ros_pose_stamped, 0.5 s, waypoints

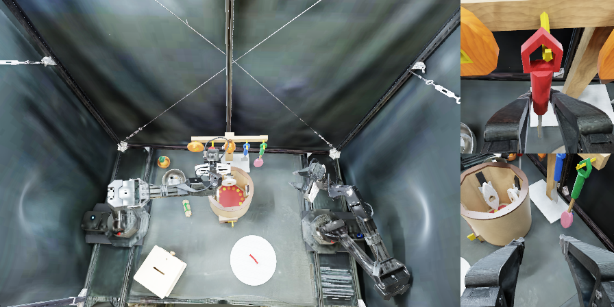R 156 -272 312, 40 76 -52, 89 -46 1, 38. L 282 70 216, 86 9 -50, 8 -100 -3, 17. Camera -204 -17 1252, 44 0 -90, 3 -100 1
right_pose: {position: {x: 0.1559, y: -0.2718, z: 0.3121}, orientation: {x: -0.744, y: -0.452, z: -0.423, w: 0.252}}
right_gripper: {position: 0.0384}
left_pose: {position: {x: 0.2820, y: 0.0705, z: 0.2160}, orientation: {x: -0.865, y: -0.029, z: -0.500, w: 0.033}}
left_gripper: {position: 0.0166}

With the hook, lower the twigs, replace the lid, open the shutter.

right_pose: {position: {x: 0.1561, y: -0.2672, z: 0.3094}, orientation: {x: -0.744, y: -0.449, z: -0.418, w: 0.264}}
left_pose: {position: {x: 0.2722, y: 0.0645, z: 0.2244}, orientation: {x: -0.865, y: -0.027, z: -0.501, w: 0.019}}
left_gripper: {position: 0.0000}
